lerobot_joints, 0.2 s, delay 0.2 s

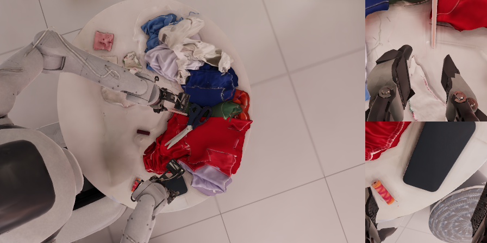R joints -66 -52 42 -109 -59 25 84, 323 -171 125, 16 0 -99, 43 -90 7, 104. L joints 46 -59 -29 -83 43 5 -59, 444 132 116, 27 -20 -94, -62 -79 -1, 29. Camera 440 -58 1575, 3 7 -100, 93 -36 0
{"right_j1.pos": -65.9, "right_j2.pos": -51.6, "right_j3.pos": 41.9, "right_j4.pos": -109.0, "right_j5.pos": -59.4, "right_j6.pos": 24.5, "right_j7.pos": 84.2, "right_grip.pos": 86, "left_j1.pos": 46.4, "left_j2.pos": -59.1, "left_j3.pos": -29.4, "left_j4.pos": -83.4, "left_j5.pos": 43.4, "left_j6.pos": 4.7, "left_j7.pos": -59.5, "left_grip.pos": 24}

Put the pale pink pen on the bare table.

{"right_j1.pos": -57.5, "right_j2.pos": -51.5, "right_j3.pos": 37.0, "right_j4.pos": -104.1, "right_j5.pos": -51.6, "right_j6.pos": 21.1, "right_j7.pos": 87.2, "right_grip.pos": 87, "left_j1.pos": 46.4, "left_j2.pos": -63.7, "left_j3.pos": -30.0, "left_j4.pos": -78.2, "left_j5.pos": 45.4, "left_j6.pos": 5.3, "left_j7.pos": -56.9, "left_grip.pos": 24}
